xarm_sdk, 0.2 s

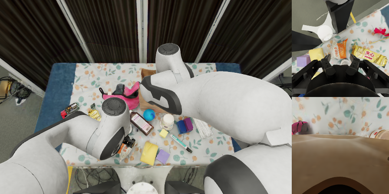R 504 -122 117, -11 -6 -99, -10 -99 7, 85. L 292 89 116, -15 8 -99, 51 86 -1, 70. Camera 181 -35 883, 39 1 -92, 0 -100 -1
right.set_servo_cartesian([504.0, -121.8, 116.8, 175.9, 6.2, -6.3])
right.set_gripper_position(848)
left.set_servo_cartesian([292.5, 88.6, 116.1, -179.6, -9.9, 149.0])
left.set_gripper_position(701)

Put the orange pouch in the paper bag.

right.set_servo_cartesian([506.8, -121.4, 115.7, 175.8, 6.4, -6.4])
right.set_gripper_position(850)
left.set_servo_cartesian([293.3, 86.5, 111.0, -179.7, -10.4, 149.2])
left.set_gripper_position(700)
